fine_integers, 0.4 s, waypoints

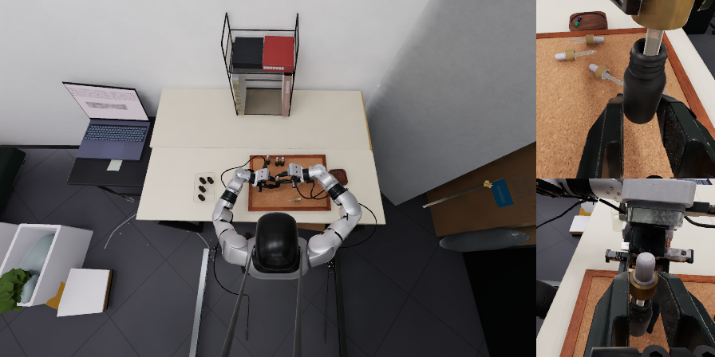R 301 -6 177, -4 94 -34, 100 6 3, 19. L 303 -2 106, -8 -92 -38, -100 8 1, 22. Camera -28 23 1045, 36 2 -93, 1 -100 -1
30149,-618,17684,-14012,-15166,-10170,1894,30317,-154,10649,14190,-15269,9438,2213

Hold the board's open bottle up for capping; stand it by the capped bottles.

30205,-752,16071,-14137,-15213,-10131,0,30290,-181,10659,14169,-15275,9434,0
